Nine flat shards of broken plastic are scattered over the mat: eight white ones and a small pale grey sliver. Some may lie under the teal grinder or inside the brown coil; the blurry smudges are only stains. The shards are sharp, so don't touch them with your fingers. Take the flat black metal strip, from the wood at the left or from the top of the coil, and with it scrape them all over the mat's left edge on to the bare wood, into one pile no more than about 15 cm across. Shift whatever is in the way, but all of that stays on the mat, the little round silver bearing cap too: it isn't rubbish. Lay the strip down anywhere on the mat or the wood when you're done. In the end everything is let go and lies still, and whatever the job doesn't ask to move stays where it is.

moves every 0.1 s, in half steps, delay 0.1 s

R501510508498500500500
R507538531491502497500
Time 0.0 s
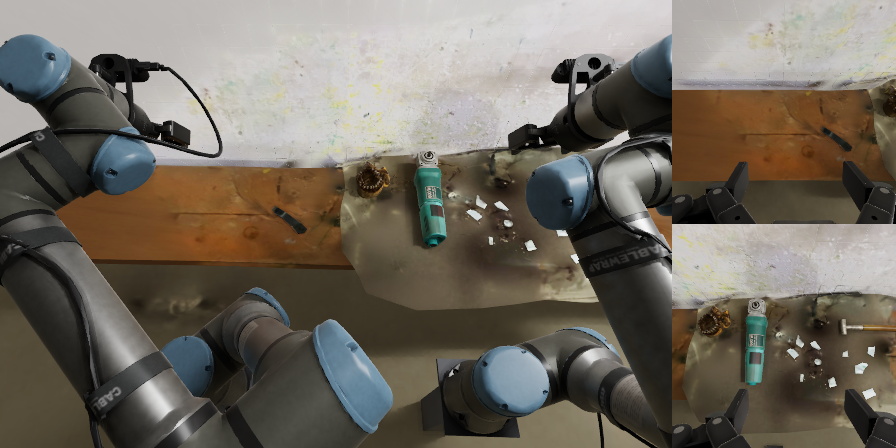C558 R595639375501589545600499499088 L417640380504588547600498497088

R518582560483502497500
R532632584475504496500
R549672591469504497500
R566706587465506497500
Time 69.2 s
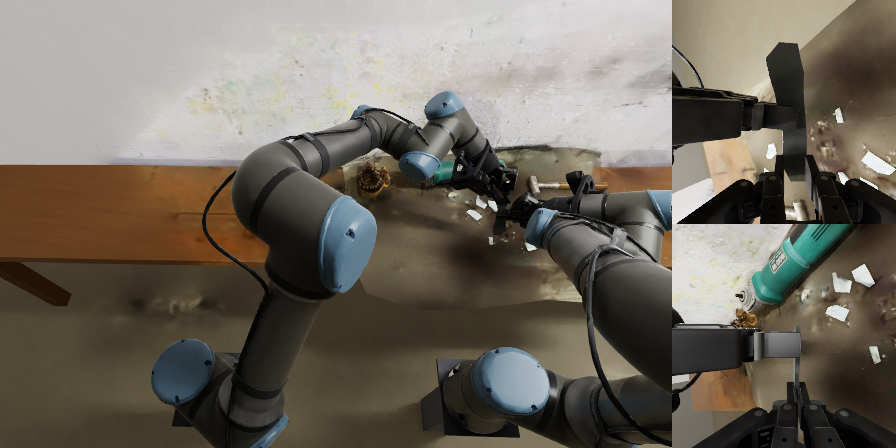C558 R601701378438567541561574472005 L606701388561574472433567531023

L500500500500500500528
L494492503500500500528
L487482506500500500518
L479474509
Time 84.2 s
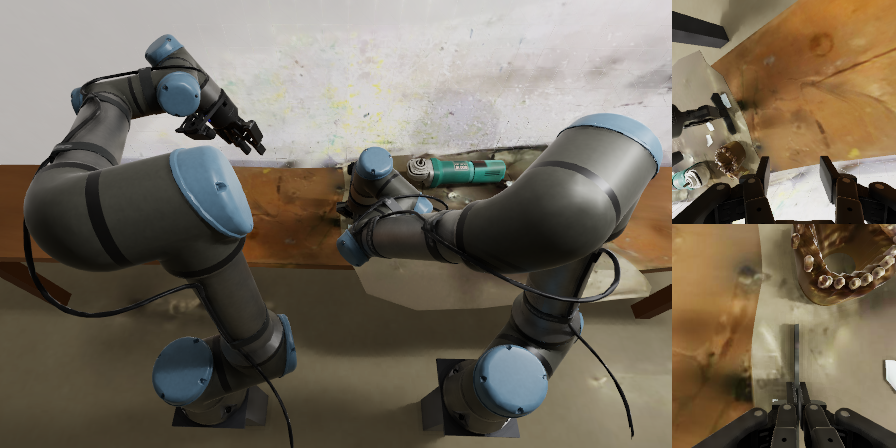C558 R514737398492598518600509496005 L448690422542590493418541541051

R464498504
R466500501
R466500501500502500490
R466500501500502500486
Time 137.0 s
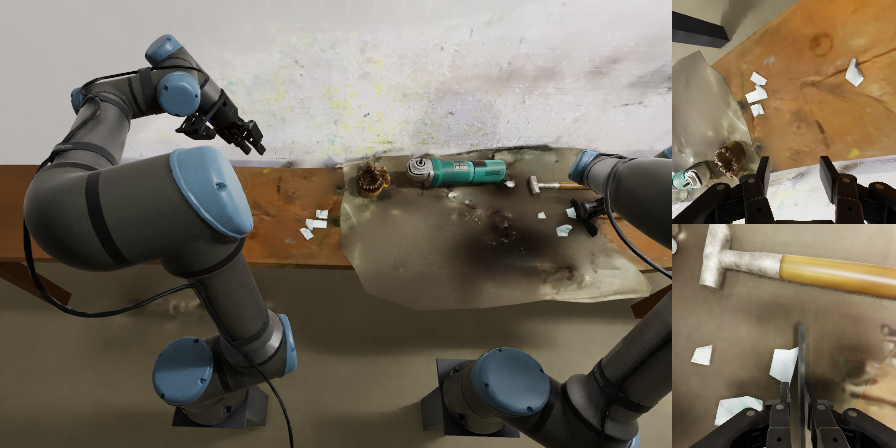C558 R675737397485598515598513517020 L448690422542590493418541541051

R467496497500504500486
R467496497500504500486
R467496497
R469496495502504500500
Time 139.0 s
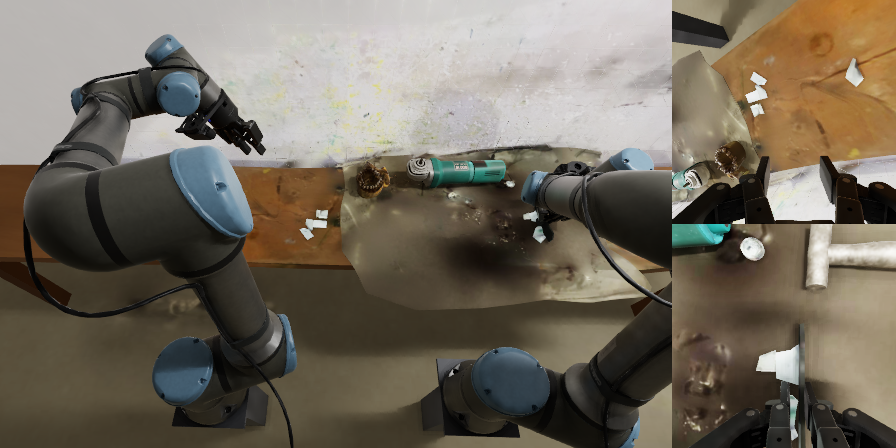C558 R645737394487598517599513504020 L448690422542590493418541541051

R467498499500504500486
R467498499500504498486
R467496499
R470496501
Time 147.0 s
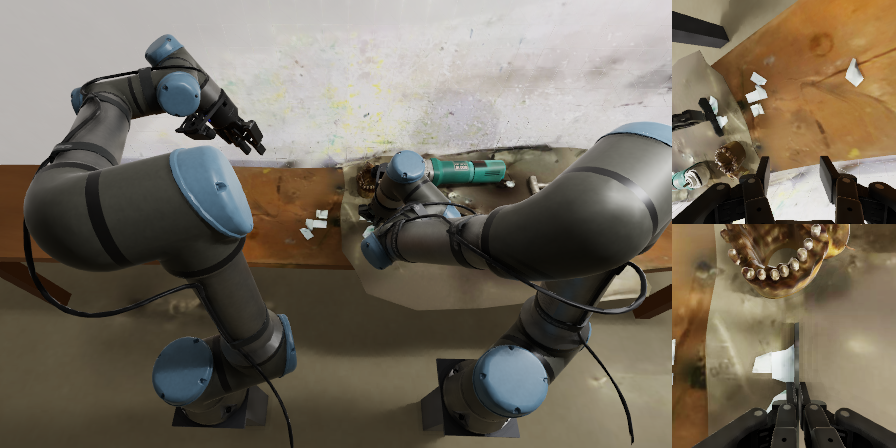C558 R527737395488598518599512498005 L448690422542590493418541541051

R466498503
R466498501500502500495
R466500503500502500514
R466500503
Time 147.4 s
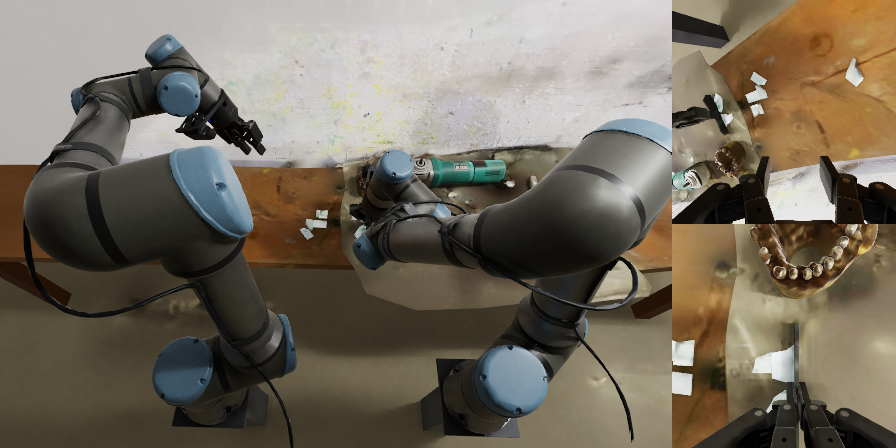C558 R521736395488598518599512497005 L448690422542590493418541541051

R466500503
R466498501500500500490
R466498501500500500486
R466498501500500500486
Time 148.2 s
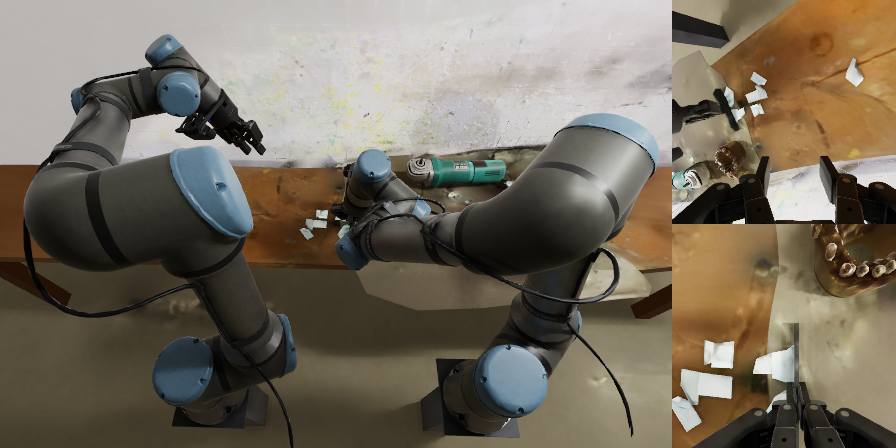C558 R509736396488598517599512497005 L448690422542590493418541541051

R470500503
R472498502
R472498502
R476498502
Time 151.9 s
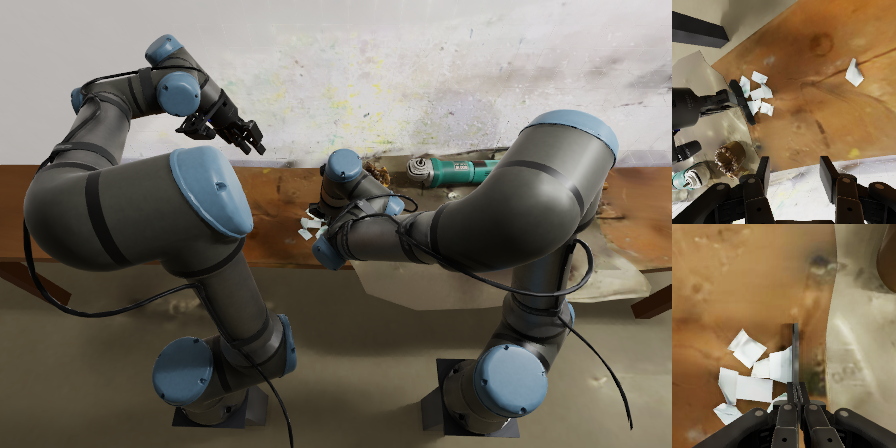C558 R495736396489598518599512496004 L448690422542590493418541541051

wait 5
R500488500
R500476500
R500466500
R500464500
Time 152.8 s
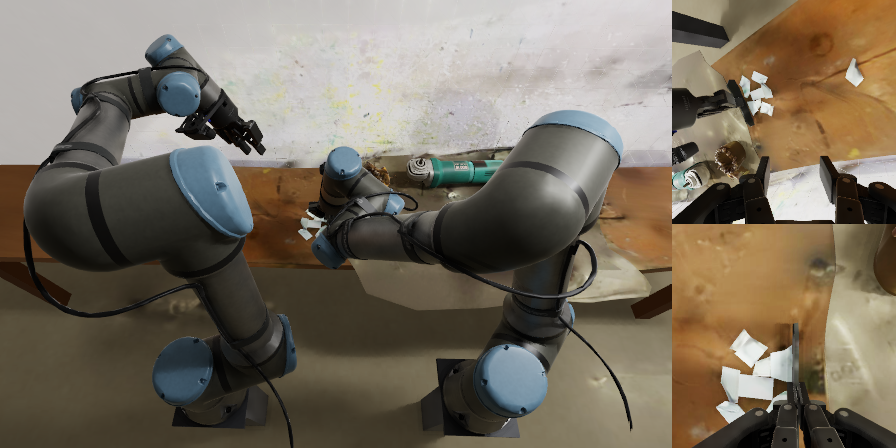C558 R495734396489598517599512496004 L448690422542590493418541541051

R500464500
R498464500
R498476500
R498488500
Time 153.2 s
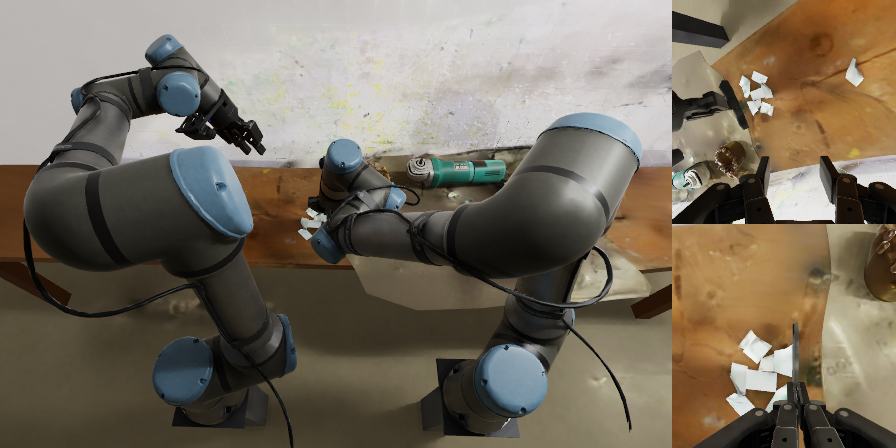C558 R495728396489598517599512496004 L448690422542590493418541541051

hold
hold
L475496506498496500500
L409486516492488501500
L315472523486478502500
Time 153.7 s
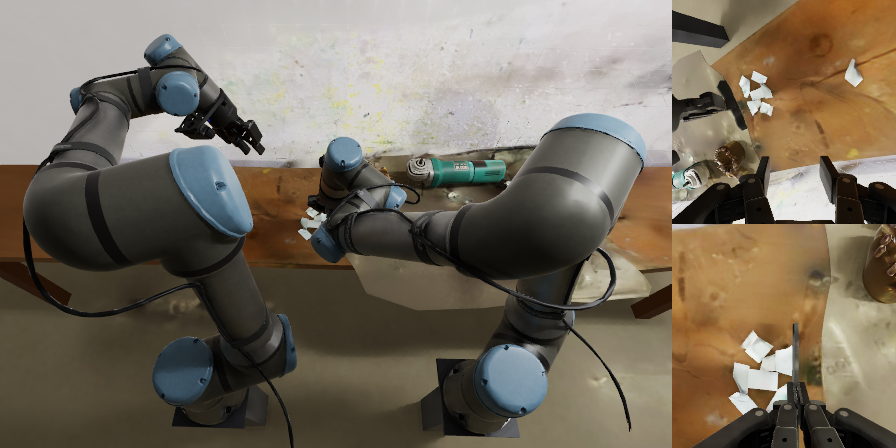C558 R495728396489598518599512496004 L445690422542590493418541539051

L235458514482468501500
L188450487479462497500
L290468481485474496500
L297468458485474496500
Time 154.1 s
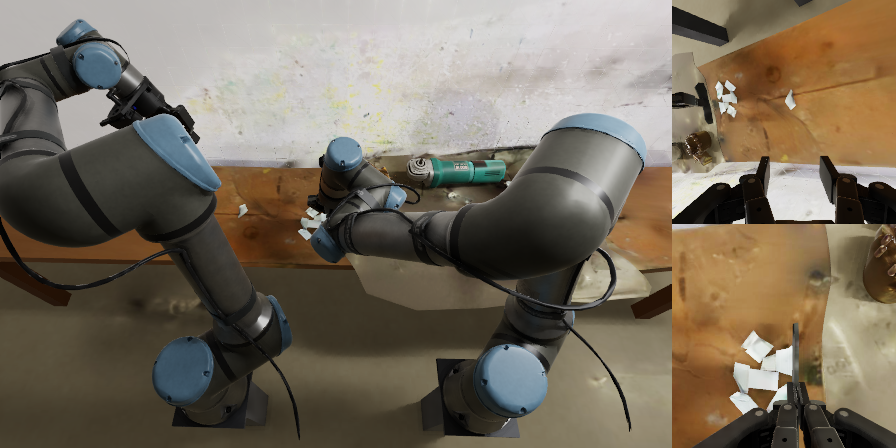C558 R495728396489598518599512496004 L394681423544589491412545515051

L301466435487474494500
L261456413485470492500
L350474433491482493500
L432488466495492497500
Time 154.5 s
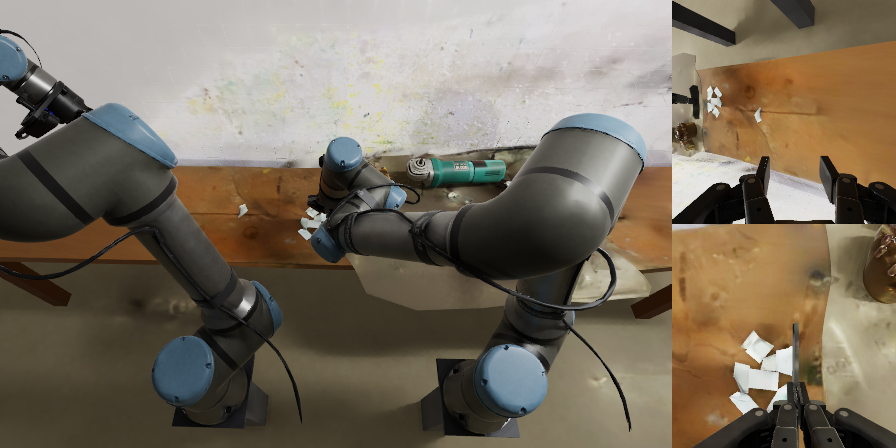C558 R495728396489598518599512496004 L365676412549587491413549500051

L482500491
L500500500
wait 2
R494500503
R478498512500502498496
R453496522499504496496
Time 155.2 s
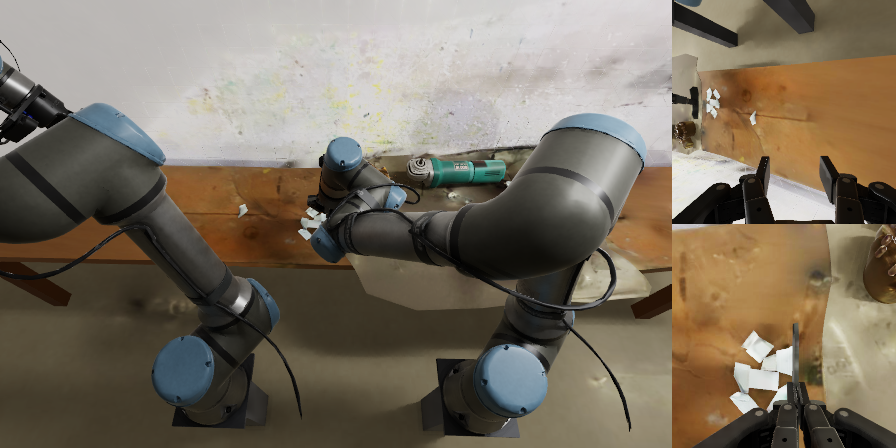C558 R493727397489598518599512496004 L359675409550586491413550498051

R426496532497504492496
R405496537496506490496
R387496542496506490496
R375498542496508488496
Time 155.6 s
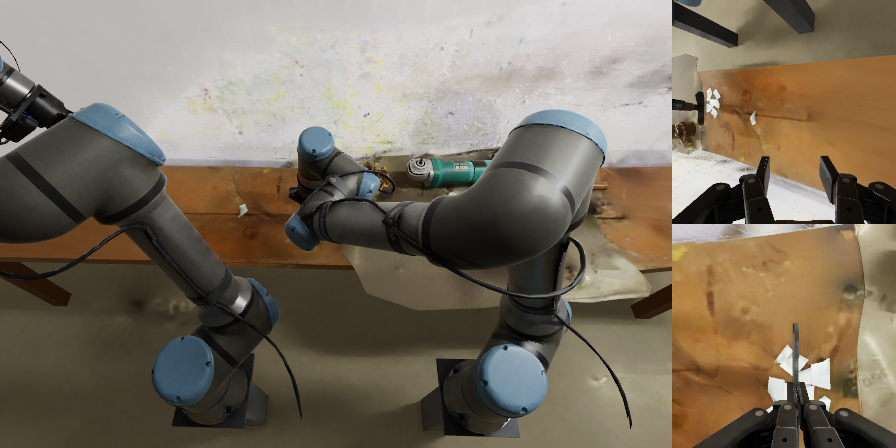C558 R480726403493598517599508493004 L359675409550586491413550498051

R367498540496508488496
R359500533496508486496
R362504524498508486496
R365506517498508486496
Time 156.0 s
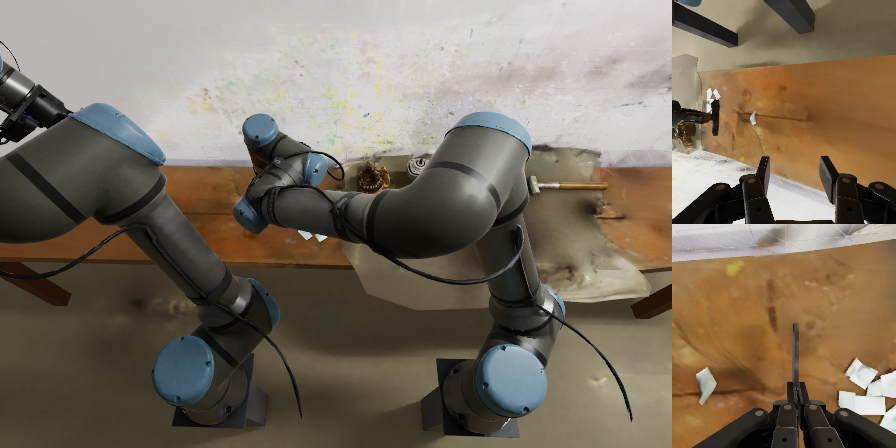C558 R456725409501599515599501488004 L359675409550586491413550498051

R376508510500508486496
R385508504500508488496
R400510498500508488496
R416512493500506490496
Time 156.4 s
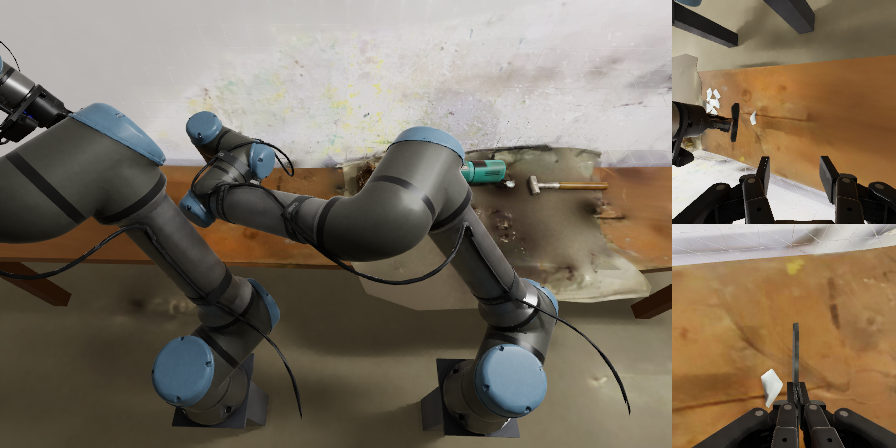C558 R432725411510598514598492482004 L359675409550586491413550498051

R432510491501504492496
R450510492501502494496
R471508495
R489508498
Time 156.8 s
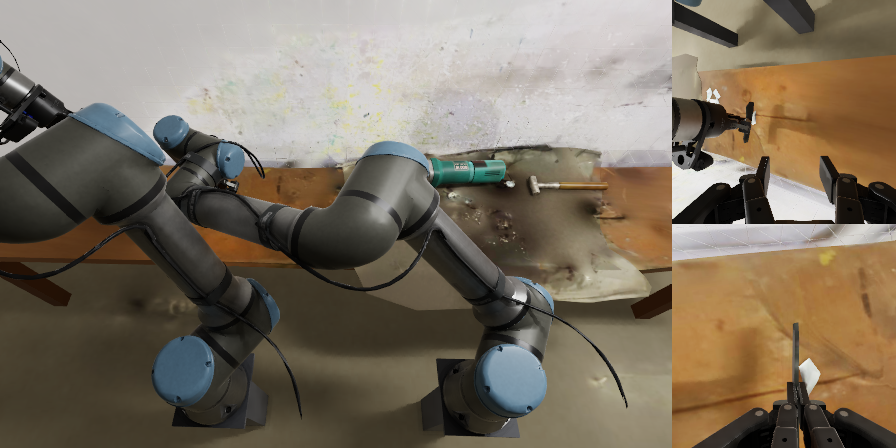C558 R422726410514598515597489480004 L359675409550586491413550498051

R498506498
R500504500
R500504500
R502504500
R502504500
R502504500
R500504500
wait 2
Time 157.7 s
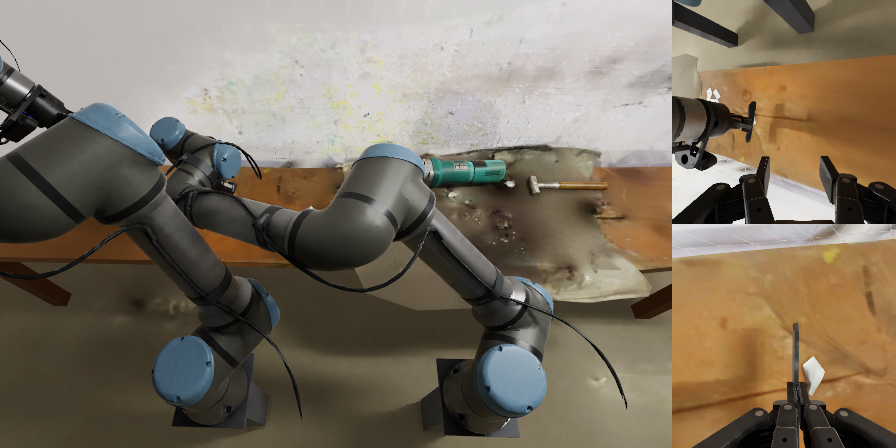C558 R421727410515598515597488480004 L359675409550586491413550498051

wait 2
R500516500
R500550498
R499568496
R501548496
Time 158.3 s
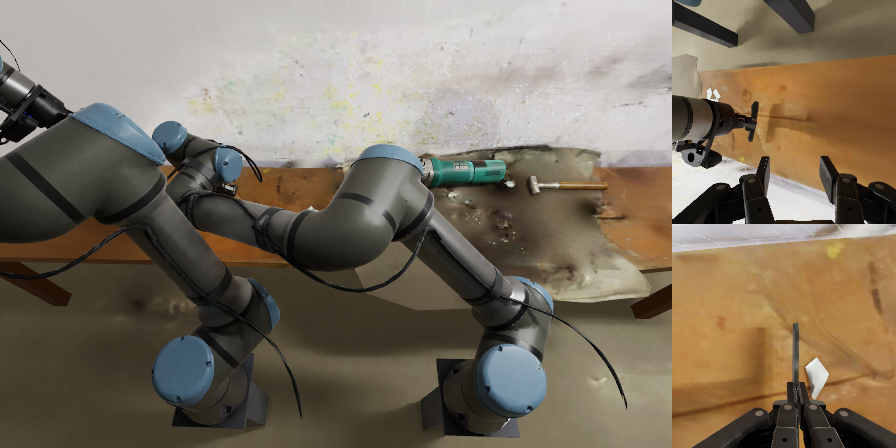C558 R421731410515598515597488480004 L359675409550586491413550498051

R500518498
hold
hold
hold
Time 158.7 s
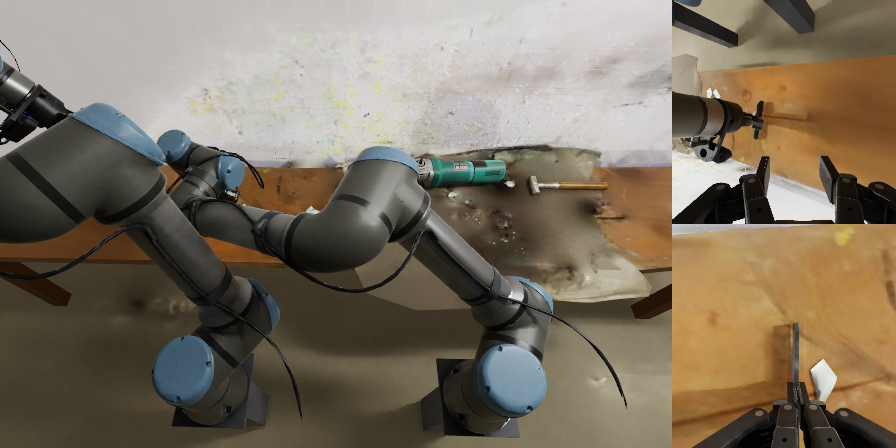C558 R421736409515598515597488480004 L359675409550586491413550498051

hold
R500500500500502500514
hold
R502508502
R503516504500500498491
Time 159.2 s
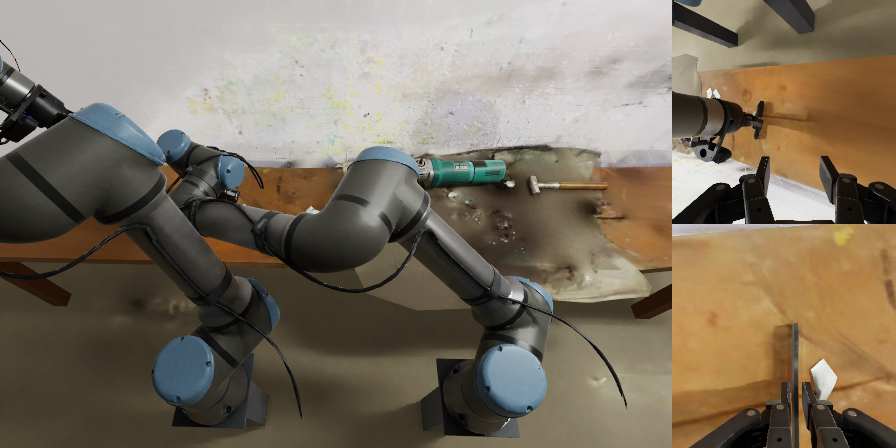C558 R421736409515598515597488480017 L359675409550586491413550498051

R503514504500500498487
R503508504500500500488
hold
R502498502
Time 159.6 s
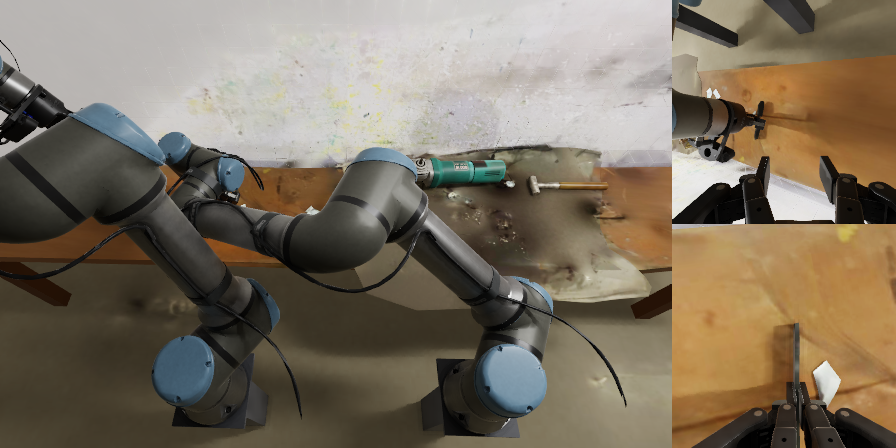C558 R421738409515598515597488480006 L359675409550586491413550498051

R514494500
R526494496
R534496495
R534496495
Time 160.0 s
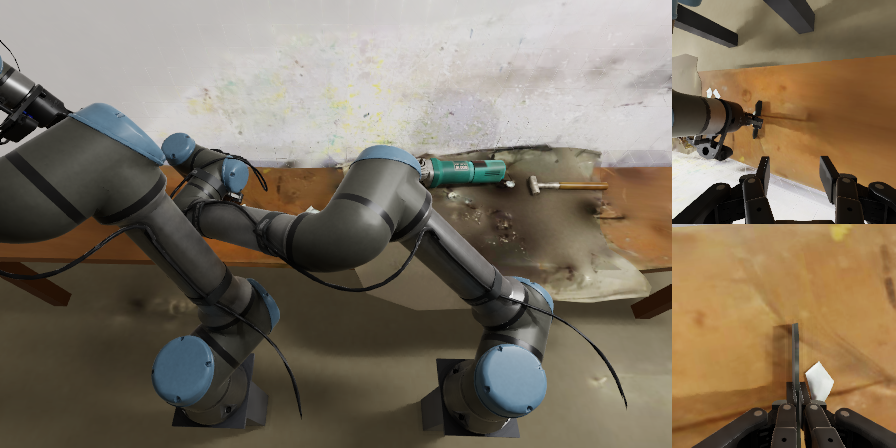C558 R424738409515598515597488480006 L359675409550586491413550498051

R534496495
R534496495
R534496495
R534496495
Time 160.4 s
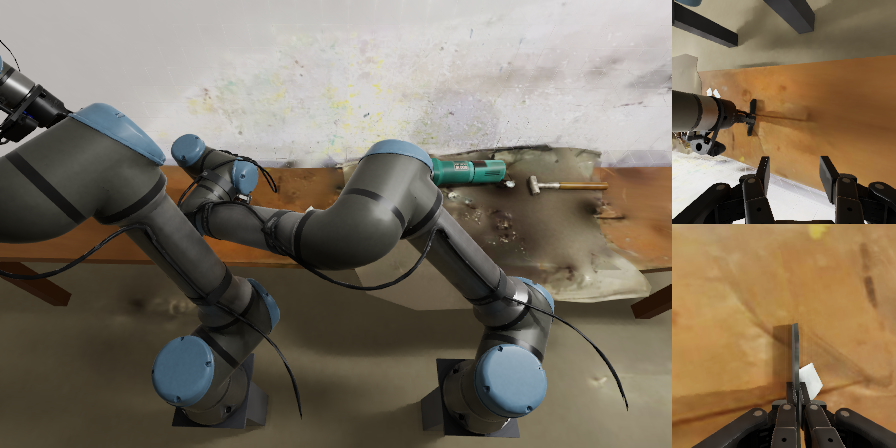C558 R430738408515598515597488480006 L359675409550586491413550498051

R534498495
R532496495
R534496497
R534496495
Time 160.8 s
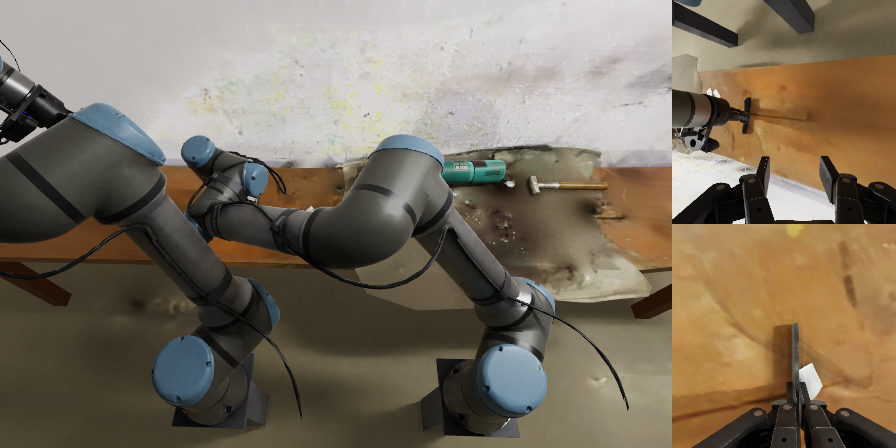C558 R435738406515598515597488480006 L359675409550586491413550498051

R534498495
R534498495
R534496497
R534496495
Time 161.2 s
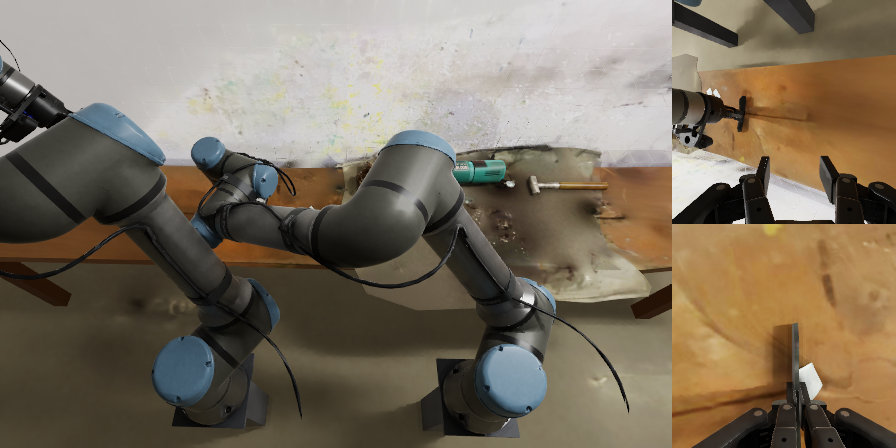C558 R441738405515598515597488480006 L359675409550586491413550498051

R534496495
R534498495
R534496497
R534498495
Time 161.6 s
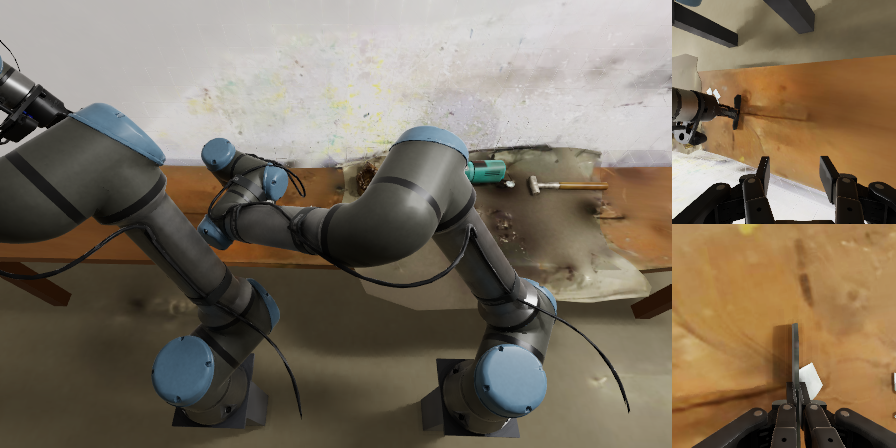C558 R448738404515598515597488480006 L359675409550586491413550498051

R534496495
R534498495
R534496495
R534498495
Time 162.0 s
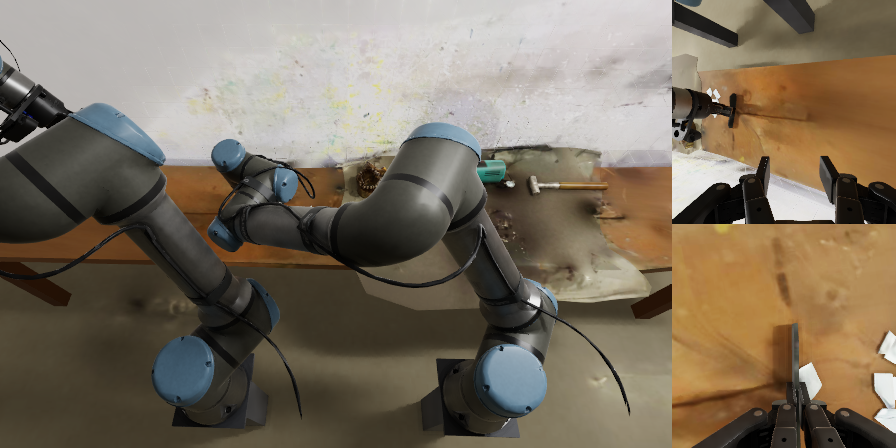C558 R454738403515598515597488480006 L359675409550586491413550498051

R532496495
R528498498
R526498496
R524498496
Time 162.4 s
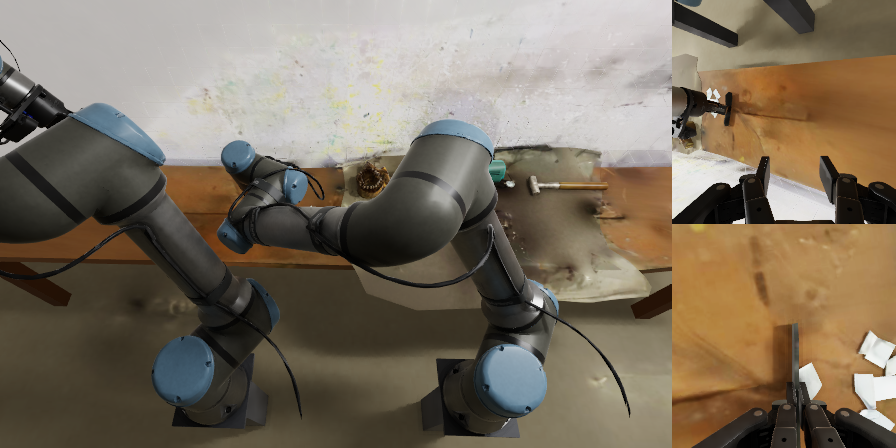C558 R459737402515598515597488480006 L359675409550586491413550498051

R522496497
R520496499
R518498499
R516498497
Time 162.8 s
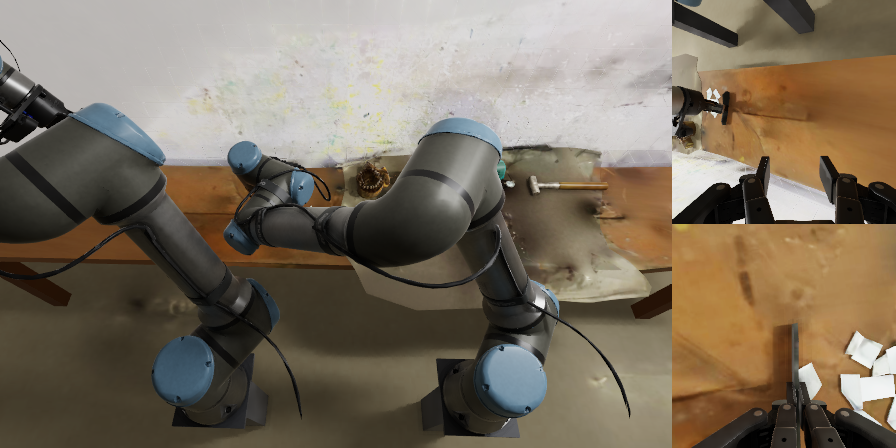C558 R462737401515598515597488480006 L359675409550586491413550498051

R514498498
R514498498
R512498500
R512498500
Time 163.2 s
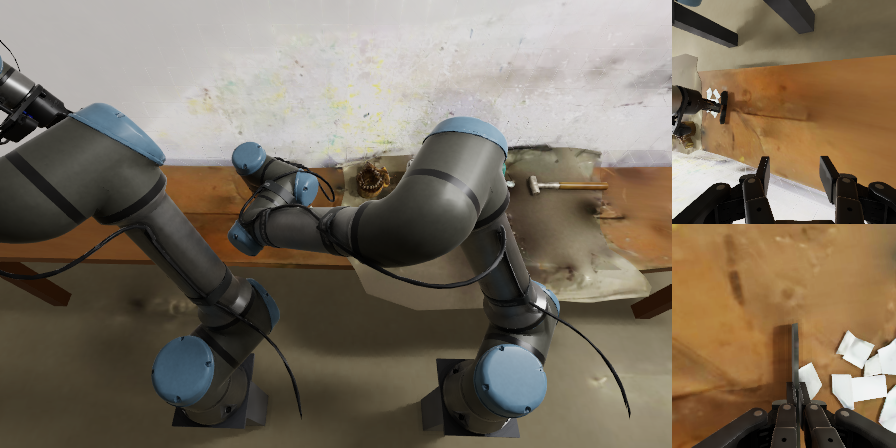C558 R464737401515598515597488480006 L359675409550586491413550498051

R510498500
R510498498
R508498499
R508498499
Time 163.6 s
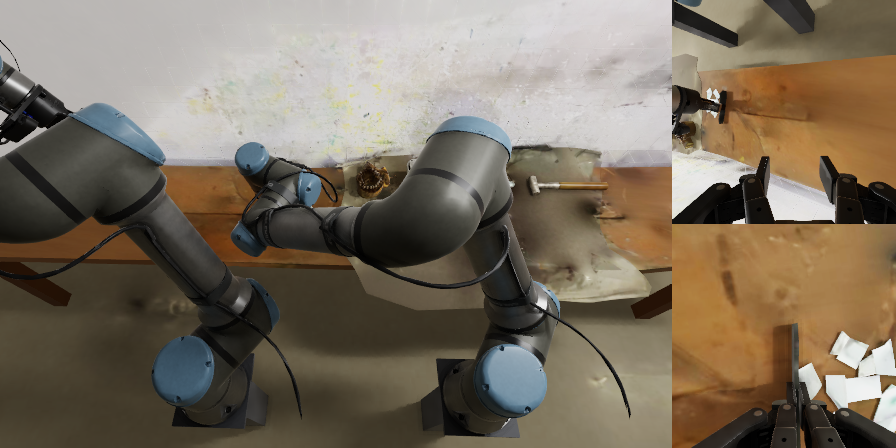C558 R465737400515598515597488480006 L359675409550586491413550498051

R508498501
R508498501
R508498501
R508498499
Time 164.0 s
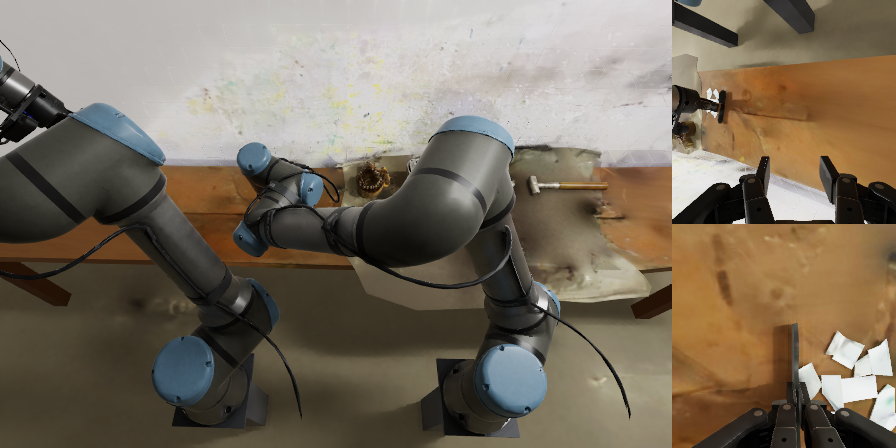C558 R467737400515598515597488480006 L359675409550586491413550498051

R508498499
R506498501
R504498501
hold
